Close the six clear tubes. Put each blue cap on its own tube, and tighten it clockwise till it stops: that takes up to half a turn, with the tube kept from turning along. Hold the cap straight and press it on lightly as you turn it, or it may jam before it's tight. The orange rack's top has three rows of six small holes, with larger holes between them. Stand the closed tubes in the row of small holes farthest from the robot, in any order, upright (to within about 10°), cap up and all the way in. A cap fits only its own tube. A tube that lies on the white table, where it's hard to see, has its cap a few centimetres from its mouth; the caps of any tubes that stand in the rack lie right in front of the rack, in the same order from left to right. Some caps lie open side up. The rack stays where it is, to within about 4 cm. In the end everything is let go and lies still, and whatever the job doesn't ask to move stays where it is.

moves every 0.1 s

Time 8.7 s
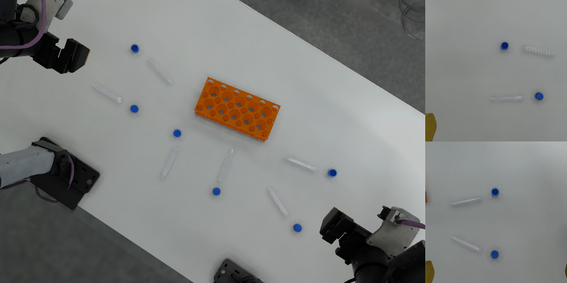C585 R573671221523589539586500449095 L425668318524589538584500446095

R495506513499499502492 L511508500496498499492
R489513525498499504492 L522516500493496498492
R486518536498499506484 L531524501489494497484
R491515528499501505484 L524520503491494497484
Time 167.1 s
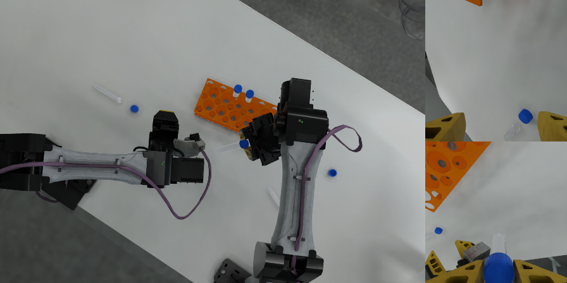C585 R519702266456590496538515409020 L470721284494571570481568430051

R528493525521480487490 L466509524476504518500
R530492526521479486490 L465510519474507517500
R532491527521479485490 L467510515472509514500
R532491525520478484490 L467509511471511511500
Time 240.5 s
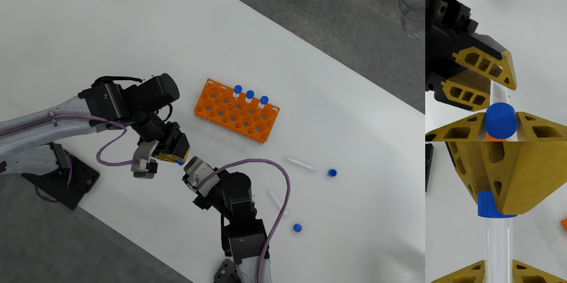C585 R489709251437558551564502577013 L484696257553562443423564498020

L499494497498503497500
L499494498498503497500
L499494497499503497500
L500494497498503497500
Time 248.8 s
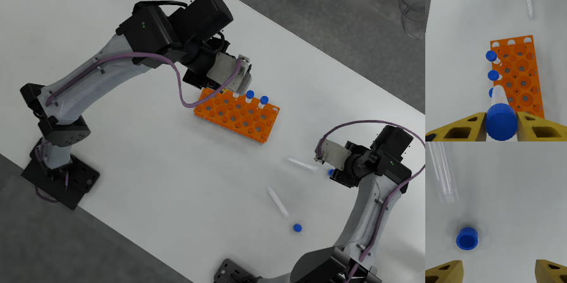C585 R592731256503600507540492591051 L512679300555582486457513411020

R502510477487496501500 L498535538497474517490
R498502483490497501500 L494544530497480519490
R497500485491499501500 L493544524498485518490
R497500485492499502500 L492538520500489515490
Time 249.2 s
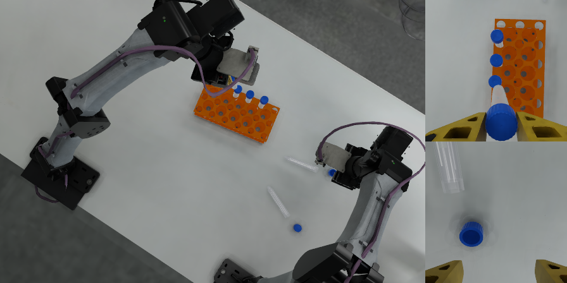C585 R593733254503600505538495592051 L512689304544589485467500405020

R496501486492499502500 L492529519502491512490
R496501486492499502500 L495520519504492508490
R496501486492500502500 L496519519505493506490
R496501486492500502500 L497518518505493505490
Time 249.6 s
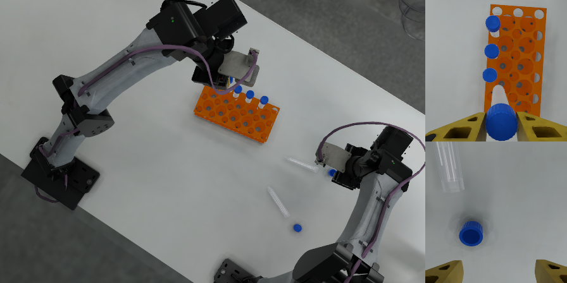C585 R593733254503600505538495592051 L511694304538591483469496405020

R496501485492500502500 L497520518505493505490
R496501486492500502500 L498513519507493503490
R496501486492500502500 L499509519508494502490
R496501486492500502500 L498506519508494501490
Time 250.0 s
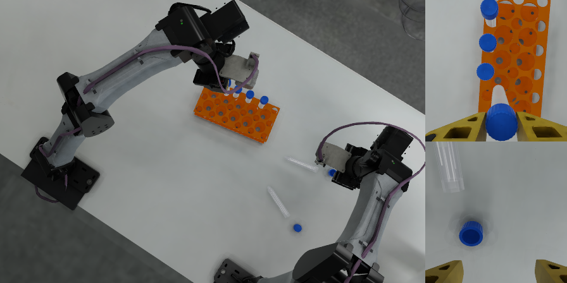C585 R593733254503600505538495592051 L510701304534592482470492405020

R496501486492500502500 L498502518508494500490
R496501485492500502500 L498500518508494500490
R496501487493500502500 L498493518509494499490
R496502489494500502500 L498490518509494498490
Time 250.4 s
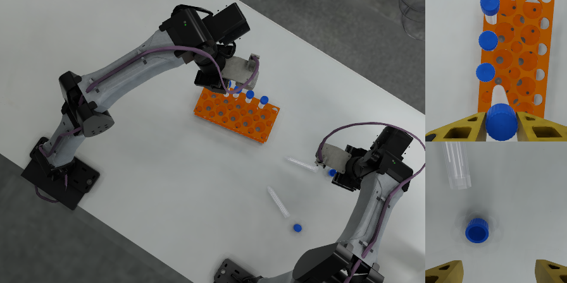C585 R593732253503600502538497593051 L511703304533592481470492405020

R496502491495500502500 L497490518509494499490
R497502492495500502500 L497490517508494499490
R497502492496500502500 L497490517508494499490
R497502492496500502500 L497490517508494499490
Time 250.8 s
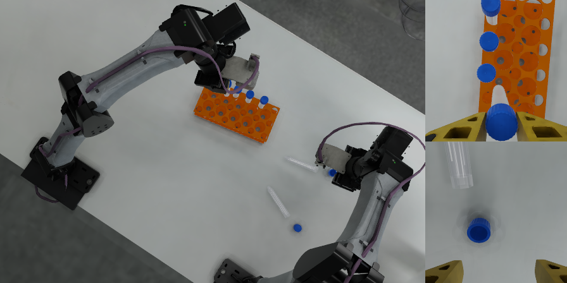C585 R593732253503600501538498593051 L511703304534592481470492405020

R496501492496500502500 L497490517508494499490
R496501492496500502500 L497490517508494499490
R496501492496500502500 L497490517508494499490
R496502492496500502500 L497491516508495499490
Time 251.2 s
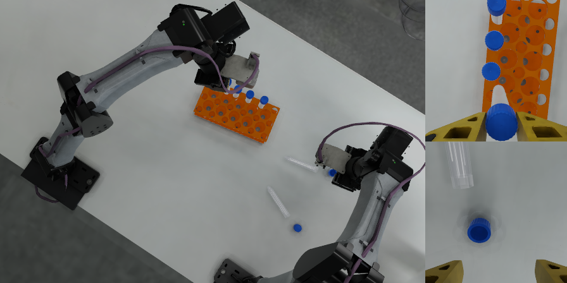C585 R592732252503600501538498593051 L511702306535593485472495404020

R496501492496500502500 L497493513506496500490
R497501493497500501500 L498498508504498501490
R498501494497500501500 L499502505
R498501495497500501500 L499503503
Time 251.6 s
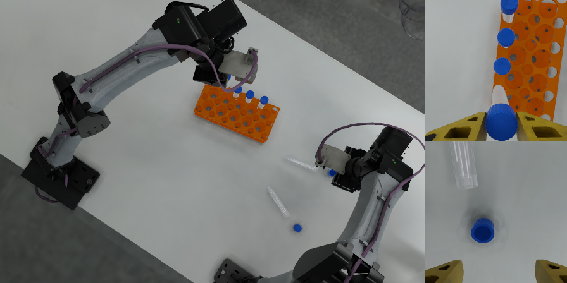C585 R592733252503600500538499593051 L510700308536593489474498404020

R498501495 L499503503
R498501495 L499504502
R498501495 L499504502
R498502495 L499504502
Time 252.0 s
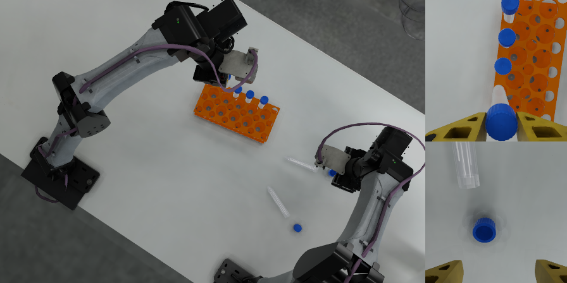C585 R592732252502600499538500593051 L510700308536593489474499404020

R498501496 L499504502
R499501497 L499504502
R499501497 L499504502
R499501497 L499504502
R498501497 L499504502
R499501497 L499504502
R499501497 L499504502
R498501497 L499504502
R498501497 L499503501
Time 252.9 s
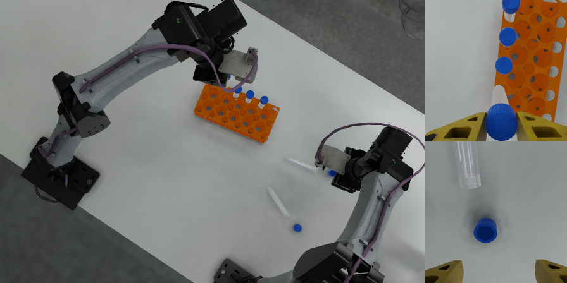C585 R592733251502600499538500593051 L510700308536593490474499403020

R499501497 L499503501
R499501497 L500503501
R498501497 L500503500
R496509495 L499508500499500503490
R493515494 L498511499499500504490
R492518494 L498513499499500505490
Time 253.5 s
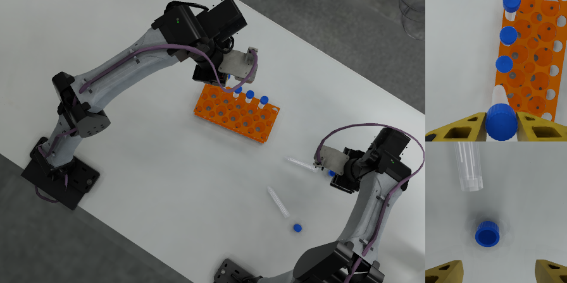C585 R591735251502600498538501593051 L510700308535593490474499403020

R493517495 L498516499498500505490
R496513498 L499518499498500505490
R497512499 L499520498498500505490
R497511498 L499521498498500505490
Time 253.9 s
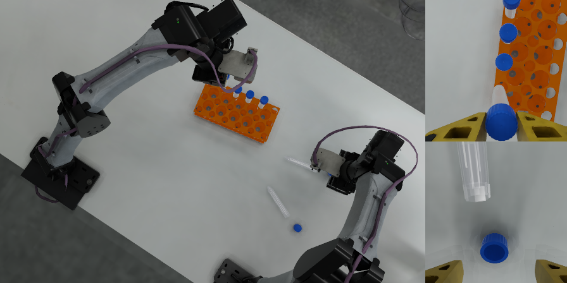C585 R591739250502600498538501593051 L509701308534594490474499403020

R497511498 L500520498498500505490
R497512498 L501516499499500503490
R496513497 L502513500
R496513497 L502514500
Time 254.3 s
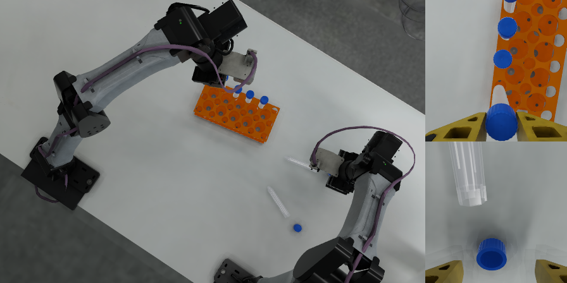C585 R591740250502600499538500593051 L509703308532594489474498403020

R496511497 L502511499
R496508497 L502511499
R496506497 L501511499
R496506496 L501511499
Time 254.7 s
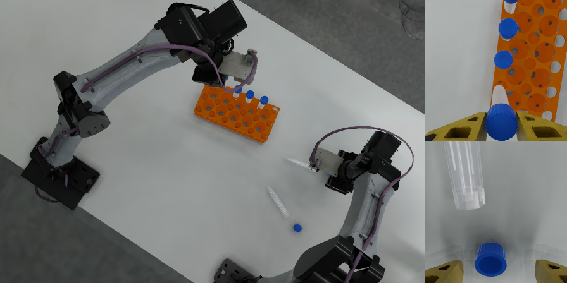C585 R591741250502600499538500593051 L509703308532594490475498403020

R496506496 L501511499
R495506496 L501511498
R495506496 L501511498
R495506496 L501511498
R495506496 L501511499
R495506496 L501511499
R495506496 L501510499
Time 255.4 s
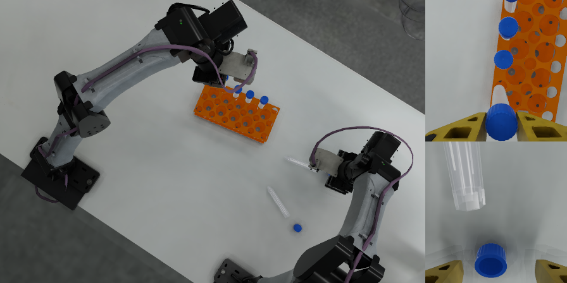C585 R591742250502600499538500593051 L509703308532594490475498403020

R496505496 L501509499
R497503498 L501509499
R498501499 L501509500
L501509500
L501509499
L501509499
L501509499
L501509500
L501509500
L500508500
L501508500
L501509500
R500500500500500500492 L501513499
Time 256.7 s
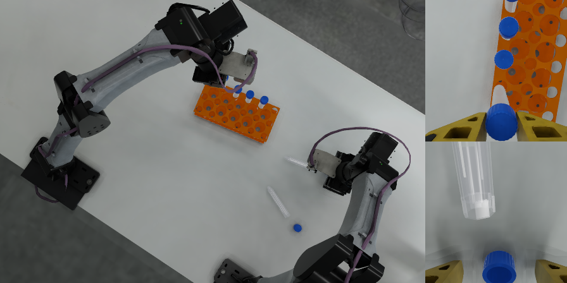C585 R590743249502600497538502592050 L509703308532594490475498403020

R500500500500500500492 L501517498
R500500501500500500484 L501520498
R500500500500500500484 L502516499500500501490
R500499501500500500484 L503512500
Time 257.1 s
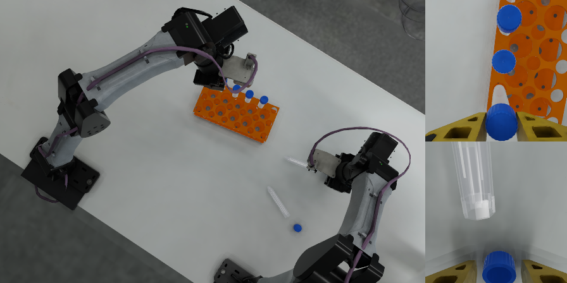C585 R590743249502600497538502592029 L508710308529595488475495403020

R500500500500500500484 L502512500
R500500500500500500484 L502513499
R500500500500500500487 L502510499
R500494500500500500487 L503503500502500497490
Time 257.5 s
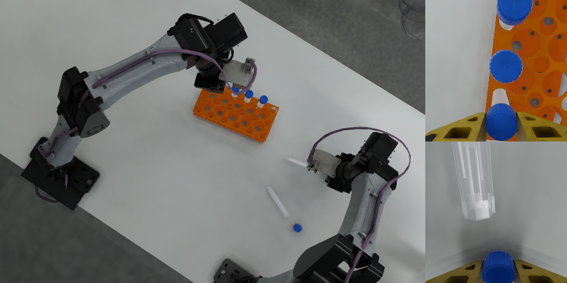C585 R590743249502600497538502592020 L508718308528595487475494403020

R500489500500500500492 L503497500502500497490
R500485500500500500492 L502496499
R500482501500500500492 L501496498
R502480502 L501497498
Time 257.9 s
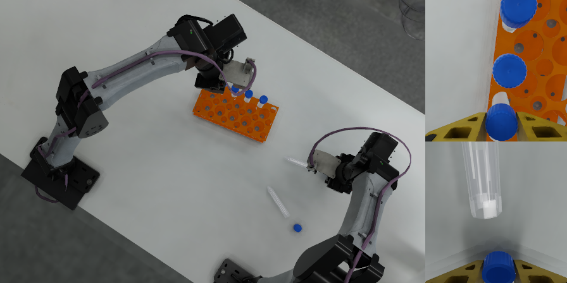C585 R589742248500600496538504592020 L509718308529595488476495403020

R502479503 L501498498
R502478502 L501498498
R502477502 L501499498
R502479503
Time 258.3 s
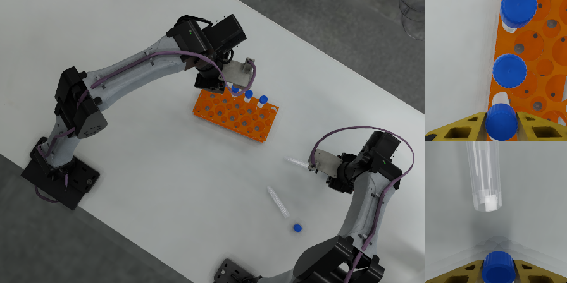C585 R589740248500600495538505592020 L509718308529595488476495403020

R502481503503500498490
R502483503503500498490
R502483503503500498490
R503483503503500498490
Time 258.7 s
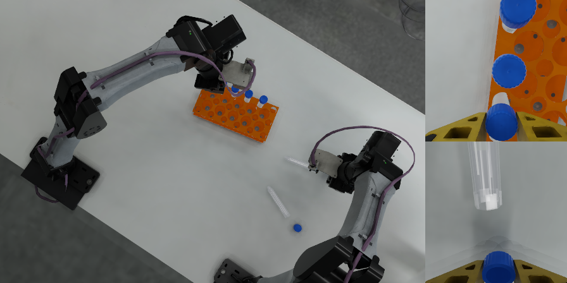C585 R589740248500600495538505592020 L509718308530595488476496403020

R503483503503500498490
R502483503503500498490
R503483503503500498490
R503483504503500498490
R503483503503500498490
R503483504503500498490
R503483504503500498490
R503483504503500498490
R503483504503500498490
R494474512511501497490 L500500500500500500522
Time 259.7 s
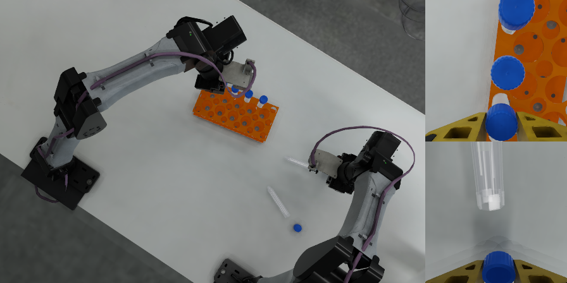C585 R589739248500600494538505592020 L509718308530595489475496403022

R485465521518502497490 L500500500500500500522
R482464522520502497490 L500500500500500500515
R476464526523501499490
R474468526524502501490
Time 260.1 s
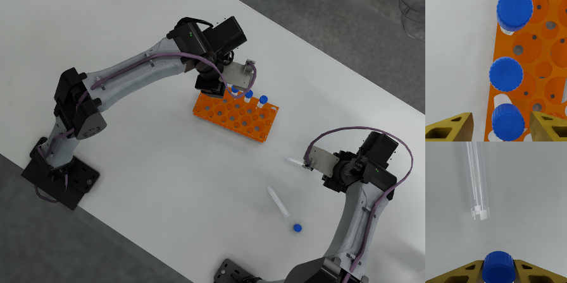C585 R584731252503600508539491592020 L509718308530595489475496403040

R476475523521502502490
R474470524523501502490
R472467525525500502490
R474469522524500503490
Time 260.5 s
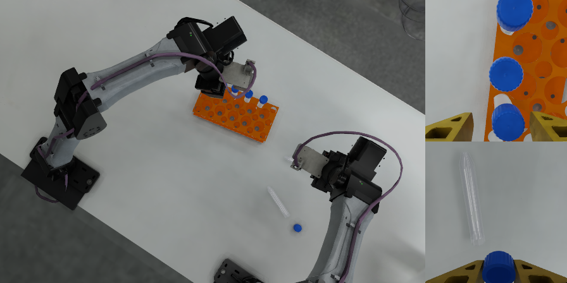C585 R574724256502596526540475588020 L509718308530595489475496403040

R469463523527499504490 L499489501
R465459523530499505490 L499479501
R457456520532497507490 L500469501
R453451519533495508490 L500467500
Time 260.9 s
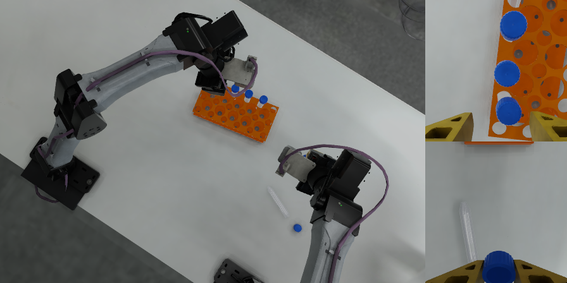C585 R562716258497588547540458581020 L510710308533594491475499403040

R453449517534494509490 L501473498499499499500
R452450513534492510490 L503482497497497498500
R455454508531491510490 L512495495494495496500
R457456506530491510490 L522498494492493491500
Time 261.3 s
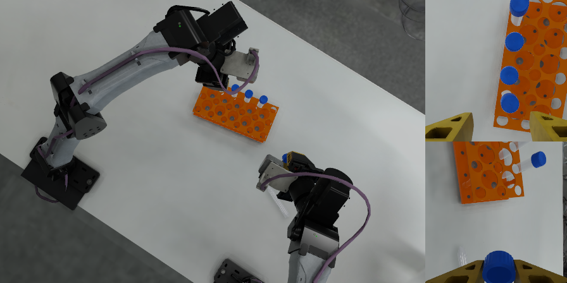C585 R548706259487572568540441571020 L512702309538592492478501402040

R465461506526492508490 L526499495492493489500
R465463502524491508490 L532500493491493485500
R464462498524489508490 L535497492490493483500
R467464496523490508490 L534493492490494482500
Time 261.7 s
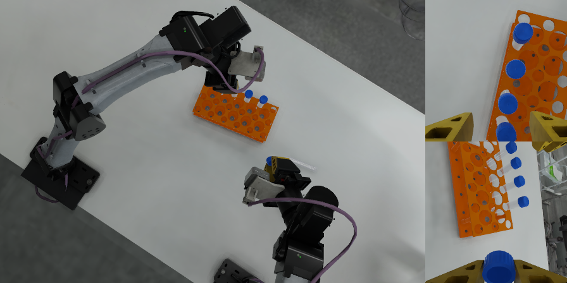C585 R537700257477558578540432562020 L518705307546588489486494401040

R465464492523488508490 L536485492490494479500
R463464490523487508490 L536481490490494478500
R466467490521487507490 L533480490490495479500
R465468485522486507490 L533479488489496478500
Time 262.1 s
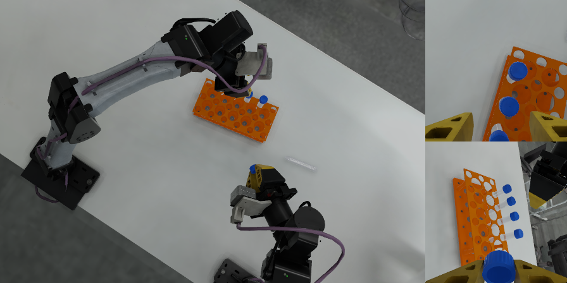C585 R527694252465544583539426555020 L525704305560579485492487401040

R465468482522486508490 L532478487488497477500
R467472482520487507490 L528479488489498479500
R466471480521485507490 L528474484487499477500
R465472479521484507490 L527470480486500475500
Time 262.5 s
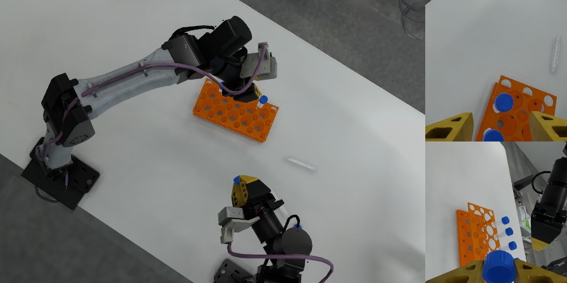C585 R517691246453529583538422549020 L531704301572566480494476403040

R473477484517487505490 L522473483489501479500
R476478492515490504490 L519469480488503478500
R480480500513492503490 L516466477486504476500
R485484501511494502490 L508466470483506475500
